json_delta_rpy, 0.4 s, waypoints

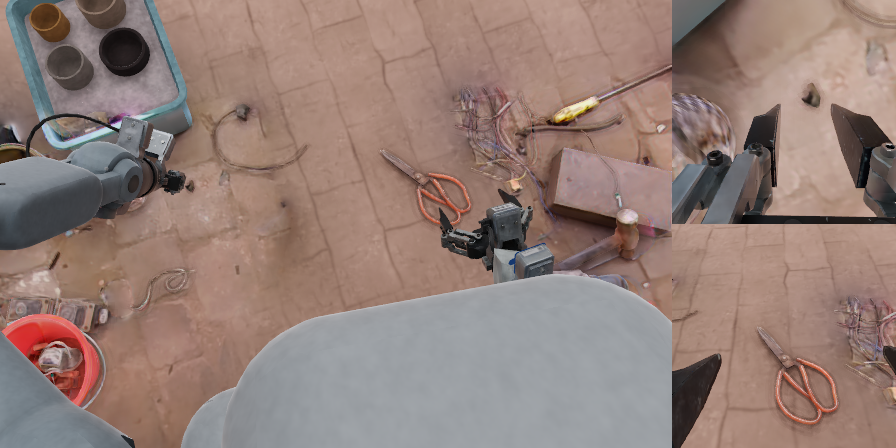R 306 -220 232, 81 10 -58, 13 -99 1, 101. L 478 279 77, 26 -13 -96, -44 -90 0, 33. Camera 98 35 1189, 21 -4 -98, -17 -98 0

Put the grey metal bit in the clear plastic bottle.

{"left": {"position": {"x": -2.4, "y": -8.1, "z": -63.1}, "rotation": {"roll": -1.3, "pitch": -2.7, "yaw": -5.3}, "grip": 0.34}}
